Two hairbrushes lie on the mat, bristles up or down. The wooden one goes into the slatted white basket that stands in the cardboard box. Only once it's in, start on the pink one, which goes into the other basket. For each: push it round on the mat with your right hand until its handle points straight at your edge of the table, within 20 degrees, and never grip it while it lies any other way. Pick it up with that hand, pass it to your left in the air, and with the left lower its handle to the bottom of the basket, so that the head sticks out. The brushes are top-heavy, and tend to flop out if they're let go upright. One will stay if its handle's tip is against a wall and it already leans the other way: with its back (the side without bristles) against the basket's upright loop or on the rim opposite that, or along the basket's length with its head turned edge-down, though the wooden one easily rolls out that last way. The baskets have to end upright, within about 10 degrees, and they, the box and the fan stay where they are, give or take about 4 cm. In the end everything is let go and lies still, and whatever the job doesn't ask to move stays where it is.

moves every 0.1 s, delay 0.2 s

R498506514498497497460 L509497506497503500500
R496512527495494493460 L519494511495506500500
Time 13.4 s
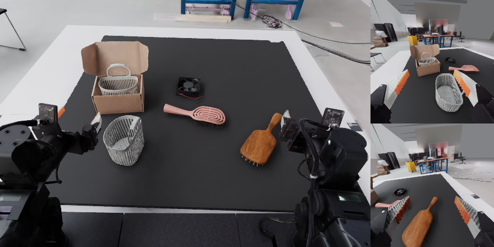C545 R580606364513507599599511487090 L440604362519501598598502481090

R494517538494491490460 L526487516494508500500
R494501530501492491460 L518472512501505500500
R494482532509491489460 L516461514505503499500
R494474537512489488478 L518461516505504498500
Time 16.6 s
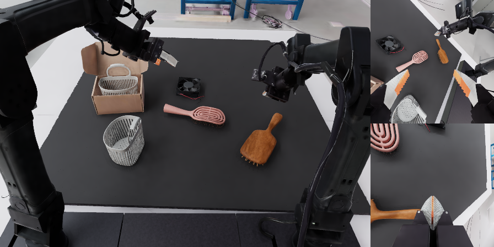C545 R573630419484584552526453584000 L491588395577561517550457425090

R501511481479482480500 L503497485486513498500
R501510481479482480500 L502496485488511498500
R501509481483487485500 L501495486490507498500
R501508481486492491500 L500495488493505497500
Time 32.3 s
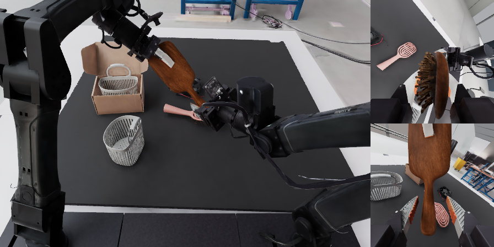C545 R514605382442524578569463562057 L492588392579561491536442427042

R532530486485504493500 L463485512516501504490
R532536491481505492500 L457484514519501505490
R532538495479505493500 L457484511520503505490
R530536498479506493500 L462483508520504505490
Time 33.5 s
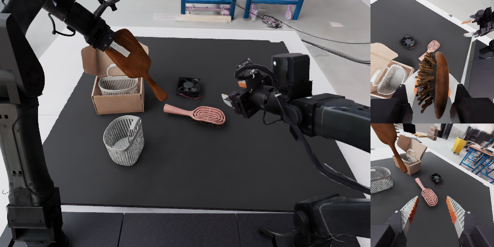C545 R536601385456544578578476558057 L462583401568571519541484410042

R520531491472510496500 L477496516530502515490
R519531490472511496500 L479497516529501516490
R519529489472512496500 L481495518530501517490
R519528488472512495500 L483494519529500518490
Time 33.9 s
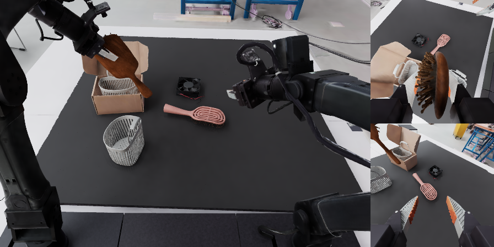C545 R540601387461557572582485555057 L454586402559573533540508409042

R519527487472513495500 L485494518528500519490
R519527486474512495500 L487492518526501521490
R519527485475511495500 L489491517525501522490
R519526484479509495500 L492491516522503524490
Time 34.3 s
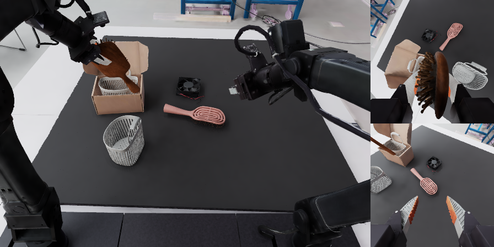C545 R542602389467569564586495550057 L449588403547574548537533413042

R518524485482507495500 L492492515520503525490
R517522485485505495500 L491492514515504527490
R516520487487504495500 L491494512512505528490
R513519488489503495500 L492492511509504521490
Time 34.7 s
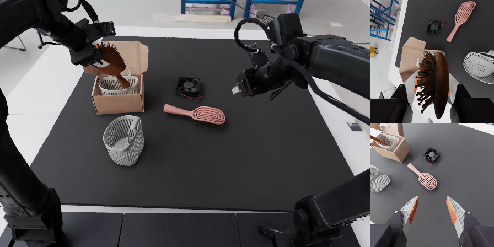C545 R544604389471577558589500545057 L447590405533575557524552418042

R511519487490503496500 L493490510507502513490
R509518487491502496500 L494489509506500507490
R509518487491502496500 L497488509506500504490
R509518487491502496500 L498488508505500503490
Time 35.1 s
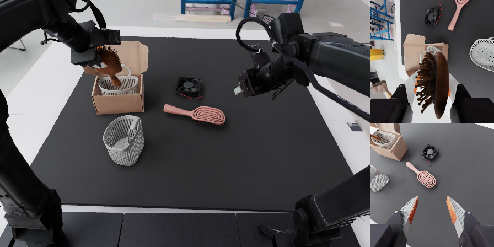C545 R546604389473578556590500544057 L446591405522577559510559420042

R510518488491502496500 L499488508505500502490
R508517489492502496500 L500489508505500502490
R506514491494501497500 L501494506503500501490
R503510493496501498500 L501497504
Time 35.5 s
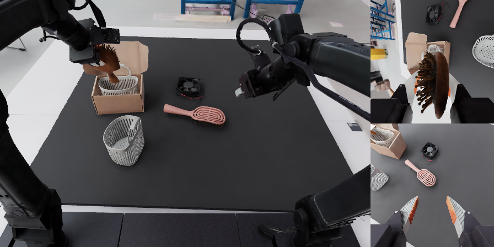C545 R547606388474580554590500543057 L445589406520577561509561421042

R502507495497500499500 L501498503
R501505497 L501499503
R500502499 L501500502
hold
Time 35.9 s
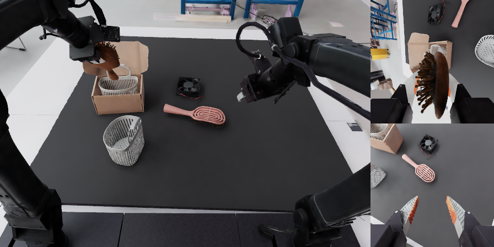C545 R548608386477583551591500542057 L445588407519576562508562422042

hold
hold
hold
hold
hold
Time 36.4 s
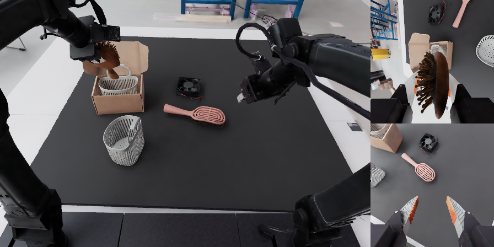C545 R548608386477583550591500542057 L445588407520575563508563422042

hold
L500514506501500499490
L501528512
L501534512
L500541512499500498490
L500539514
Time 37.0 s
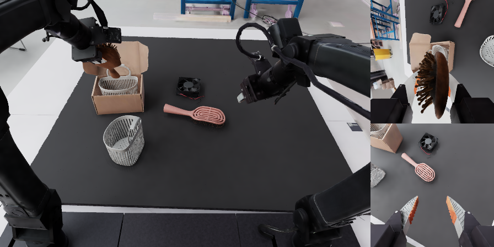C545 R548608386477583550591500541057 L445591409520574564508564423042

L499535513
L500532512
L500527509
L500523508
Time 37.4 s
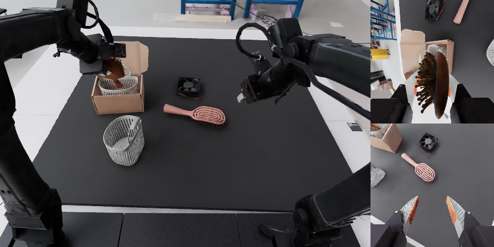C545 R548608386477583550591500541057 L446603413520575563508563423042

L499516504
L499515502
L499516500
L499516499
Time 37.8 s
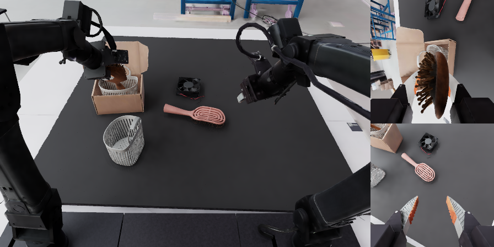C545 R548608386477583550591500541057 L446608416520574565508564424042

L498518498
L498517498
L498517498
L498518498
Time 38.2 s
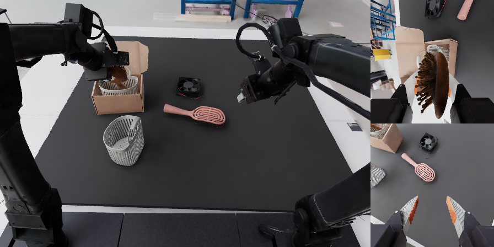C545 R548608386477583550591500542057 L446609418520573565508565425042

L497518498
L497518498
L497514498
L497512497
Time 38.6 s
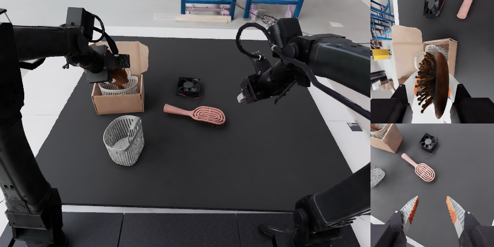C545 R548608386477583550591500542057 L446612418520573565508565424042

L497510496
L497509496
L497509496
L497509496
L497507496
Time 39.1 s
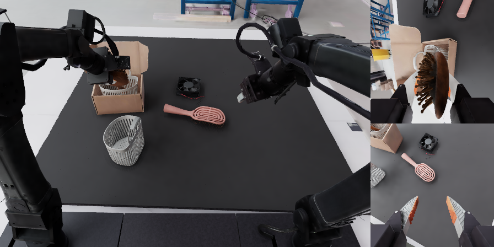C545 R548608386477583550591500542057 L446613418520573565508565424042

L498505497
L500503498
hold
hold
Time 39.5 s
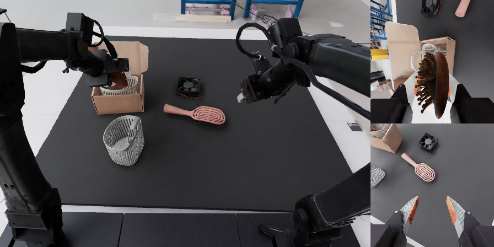C545 R548608386477583550591500542057 L445615418521574564509564424042

hold
hold
R500500500500500500460 L500500499500500501540
R500500500500500500460 L500500499500500501540
R500500500500500500462 L499496496500500501540
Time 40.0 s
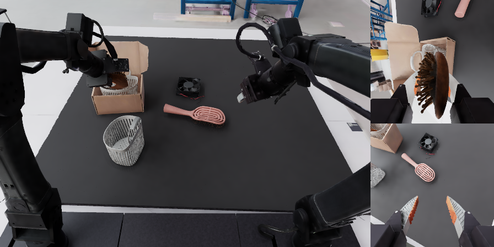C545 R548608386477583550591500542048 L445615418521574564509564423044

R500500500500500500482 L497494492499500500511
R490505510499503501495 L495485483499500500507
R480510520498506502500 L494476475
R475511525498507504500 L493471473
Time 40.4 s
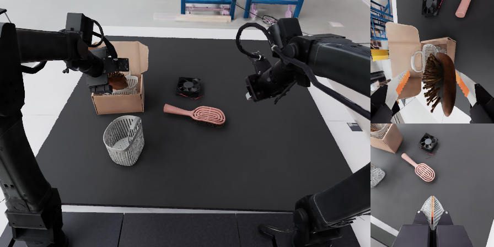C545 R548609386477583550591500541000 L445615418522574564509564424088

R470506530499509505500 L501467471497499499500
R470501533501511506500 L507471468493497497500
R471499533501511506500 L511474469491497496500
R471502531501511506500 L521471472490495494500
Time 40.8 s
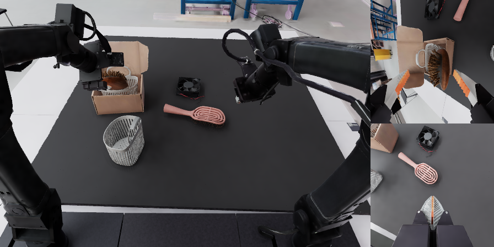C545 R542616392478586546593504536000 L444607412522573565509565424089

R472504530500511506500 L531471474488494492500
R471504530500511506500 L536474475486492491500
R469505531499511506500 L535477475484490491500
R469505531499511506500 L533482475482488491500
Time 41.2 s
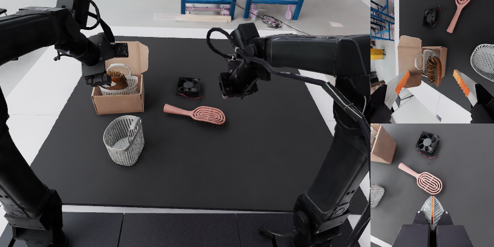C545 R534620401479586546596509528000 L452599406526576560514558420089

R471504529499511505500 L529489477481488492500
R470506528498511506500 L527493477479487491500
R469508528497512506500 L527493477478487491500
R475506521498510505500 L520494481482489493500
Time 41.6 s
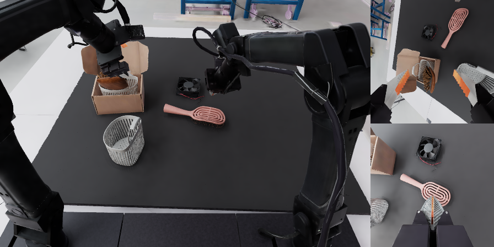C545 R525624411479587546597513519000 L465590401531579553525547415089

R477508517496511505500 L520494480481489491500
R477508516495512505500 L520495479478489489500
R476506520495514506500 L522493481477488487500
R476509517494514506500 L523494480476489486500
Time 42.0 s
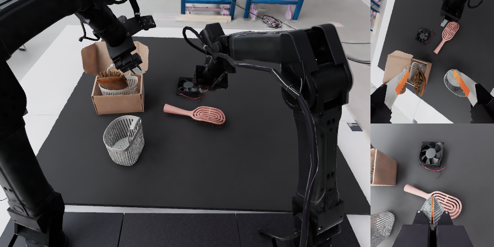C545 R517627419479587545598519509000 L472587398534583544536531412089

R481509511493514505500 L520496479474489486500
R483508508493514505500 L518496479474489486500
R486507505492514505500 L516497480474489486500
R487506504492515506500 L513498480474489485500
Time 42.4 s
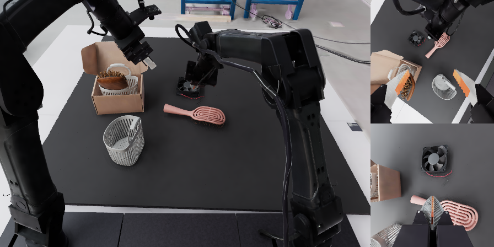C545 R511630426479587545597525496000 L478584397542584533548509413089

R488507502492515506500 L511497482474489485500
R489507500492514506500 L510496484474489485500
R489507498492513505500 L507496487475488485500
R489506498493512505500 L507496487474489485500
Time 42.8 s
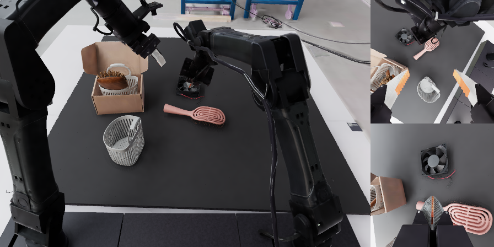C545 R508631430480588543593531481000 L483583394553583520556484418089

R489505497494509504500 L507496487474489484500
R490505497494507503500 L508495488475489484500
R489505497495505502500 L507495488474489484500
R489505497496503501500 L506496488474489484500
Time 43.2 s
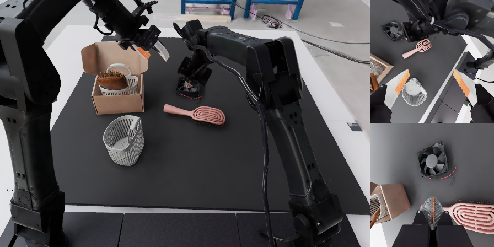C545 R507632432480589541589534469000 L485582393563577510560460430089

R489506496497501501500 L504500490473489484500
R489506496 L503502491472489484500
R490504496 L503500493480492488500
R491503496 L503498495487496492500
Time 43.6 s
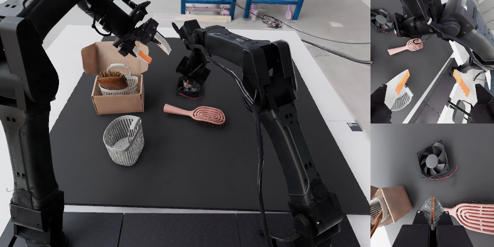C545 R505633433481589540587534466000 L486581392574567503558438448089

R491502496 L503497495492498495500
R492502495 L502498495494499497500
R491502495 L501499496495499499500
R492502495 L500500495495500499500
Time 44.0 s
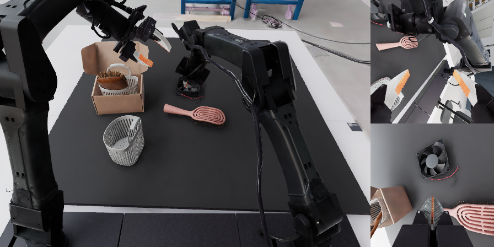C545 R505633433480589540587535466000 L487581391579561500555429457089

R493502495 L500501496496500500500
R496502497 L500501496497500500500
R499501498 L499501498
hold
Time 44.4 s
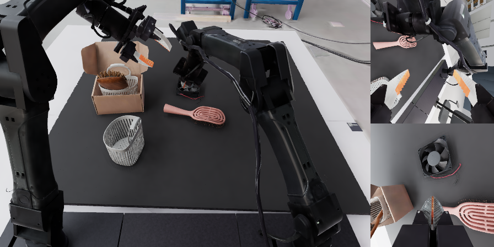C545 R503633432480590539587535466000 L487581391580560499555427459089

hold
hold
hold
hold
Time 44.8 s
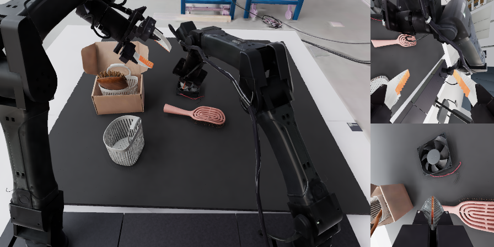C545 R503634431480590539587534465000 L487581390580560498555426461089

hold
R500515502
R499529502
R499544502
R499551500
R497549500
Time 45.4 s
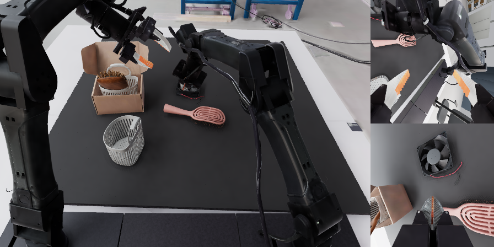C545 R503637432480590539587534466000 L487581390580560498555426461089

R494534495500500501500
R492520490
R488508481498498501500
R486502473496497499500
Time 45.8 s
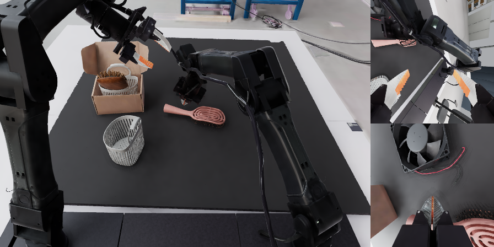C545 R503652430481591536588532464000 L487581390580560498555426461089

R485492467494494496500
R486492457490491493500
R493492448490488492500
R500491444491486492500
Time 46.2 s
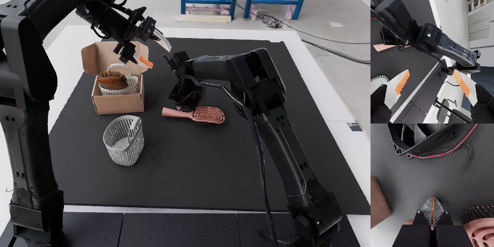C545 R499656424482593533589529466000 L487581390580560498555426461089

R506491452494488494500
R513491456497488495500
R517491459500487496500
R517491465501488497500
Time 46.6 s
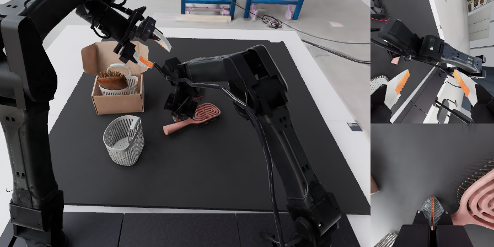C545 R497656409485596523594521474000 L487581390580560498555426461089

R520490469503486497500
R524490472504485498500
R524490476504487498500
R523482482504488498500
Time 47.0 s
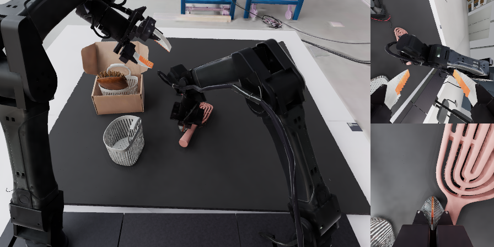C545 R504656398486597520597517485000 L487581390580560498555426461089

R521474489505489498500
R520461489507492496500
R519451489509495494500
R523449483512498489500
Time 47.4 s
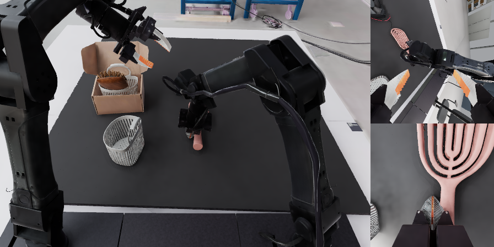C545 R509654391487597520599514496000 L487581390580560498555426461089

R529452476514501484500
R525469477510501485500
R519483486506501489500
R517494496503503493500
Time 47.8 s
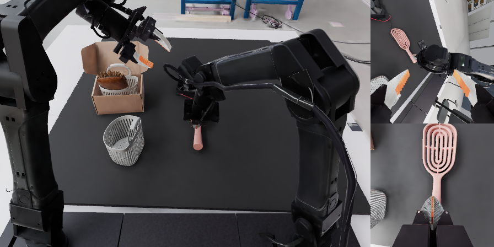C545 R513639387493595530600508500000 L487581390580560498555426461089

R515497496502502495500
R513497496502502496500
R511497496501502497500
R508495498
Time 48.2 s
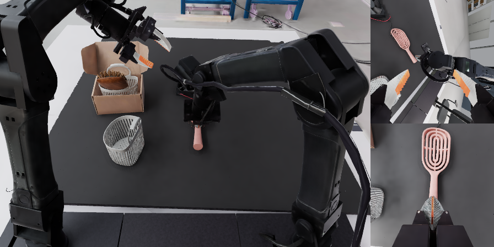C545 R515637385498594533600502501000 L487581390580560498555426461089

R504493500
R502495500
R501498500
hold
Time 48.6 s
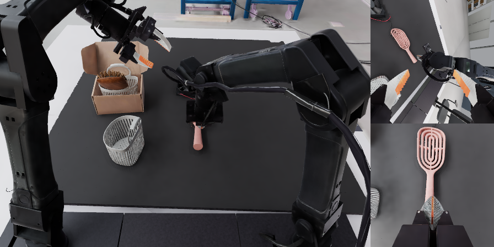C545 R517636385500594534600500500000 L487581390580560498555426461089

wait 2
R496514499500501500540
R492526499499502500540
R491533500499502499540
R490536504499502499519
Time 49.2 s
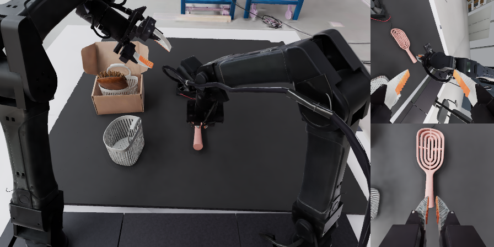C545 R518637384500594534600500498027 L487581390580560498555426461089

R491533505500501500511
R492528507
R494524507
R494522508
